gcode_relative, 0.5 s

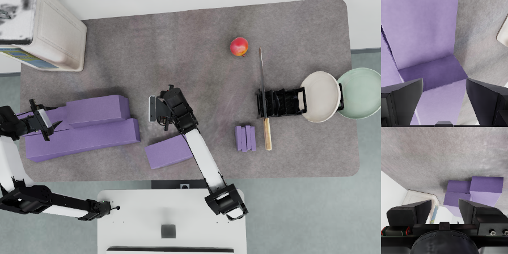R 437 -4 164, 32 66 -68, -95 20 -25, 51. L 417 435 138, 39 -35 -85, 92 12 37, 54. Camera 282 -216 1059, 7 10 -99, -3 -99 -10

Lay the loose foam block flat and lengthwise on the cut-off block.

T1 G91 G1 X11.8 Y52.3 Z-2.3 A-0.5 B-2.7 C12.2 S51.2
T2 G91 G1 X0.9 Y0.1 Z0.1 A-0.1 B-0.2 C-0.1 S54.1
